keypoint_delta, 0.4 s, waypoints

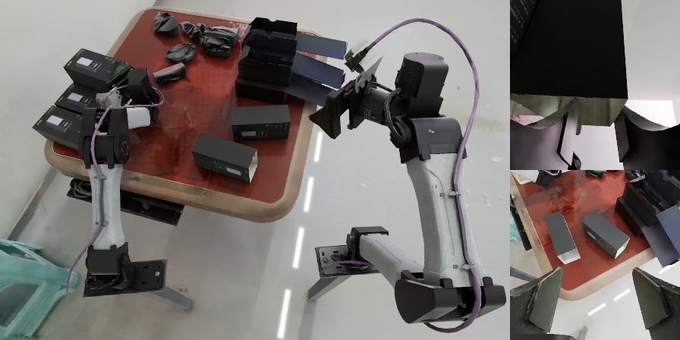R 148 509 440, -69 32 65, 69 1 72, 87. L -471 737 791, -82 2 58, -1 -100 3, 41. Camera 861, -1 88 48, 100 2 0

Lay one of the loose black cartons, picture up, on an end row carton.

R500500500500500500499500500 L559475463520523530521513519
